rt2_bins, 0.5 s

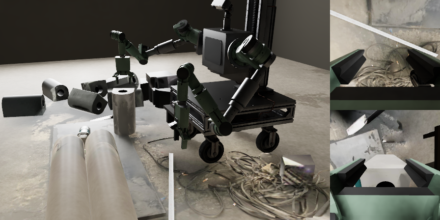R 453 -500 344, -3 -7 -100, -94 33 0, 75. L 419 448 303, 3 -1 -100, 0 -100 1, 75. Camera 938 1676 956, -32 -88 -34, -94 34 0

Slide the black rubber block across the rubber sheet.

0 127 125 110 128 128 126 0 128 128 128 128 128 128 0
